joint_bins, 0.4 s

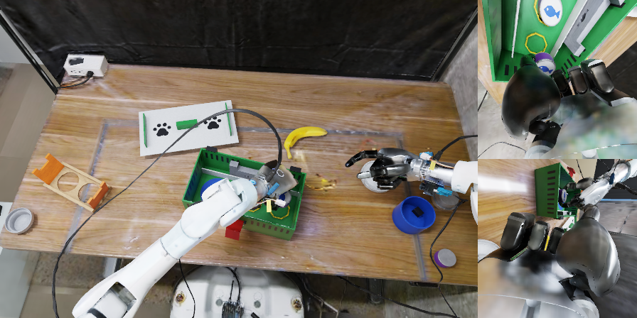R joints -38 -61 -11 -77 34 -15 62, 508 -295 219, -33 92 -21, -70 -9 70, 70, tips -36 -122 242, -34 -204 243, -7 -144 142, 13 -146 137, 32 -150 128. L joints 37 18 44 -112 68 -4 -56, 471 -108 111, 2 -3 -100, 86 -51 3, 47, tips -37 141 234, -38 201 235, -12 153 144, 5 159 133, 24 162 123. Camera 111 -8 1038, 46 2 -89, 5 -100 0

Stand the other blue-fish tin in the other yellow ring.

144 108 105 131 116 140 125 204 128 129 128 127 126 128 128 128 128 128 128 128 128 128 128 130 130 139 149 134 130 151 0 128 128 128 128 128 128 128 128 128 128 128 128 128 128 128
